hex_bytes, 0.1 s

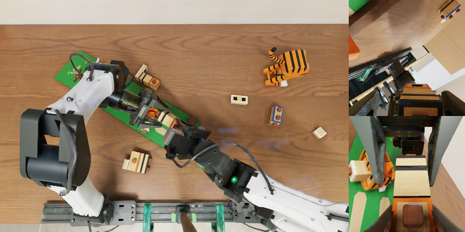R 11 618 182, -55 37 75, 46 -61 64, 31. L -31 630 213, 85 46 -25, 50 -61 62, 59. Camera 784, 0 95 33, 100 0 0

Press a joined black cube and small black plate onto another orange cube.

800800800800800800FFF7FB8027BC8008008005AD
